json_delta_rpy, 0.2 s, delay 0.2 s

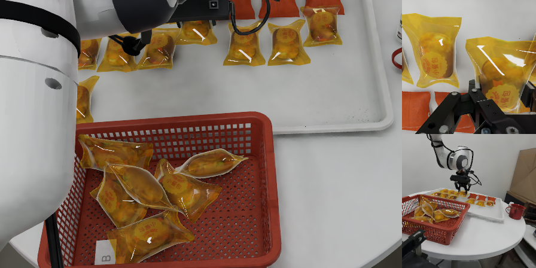R 793 70 71, 26 4 -97, -14 99 0, 49. Camera -97 -209 855, 61 21 -76, 19 -97 -12

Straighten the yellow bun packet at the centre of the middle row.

{"arm": {"grip": 0.10}}
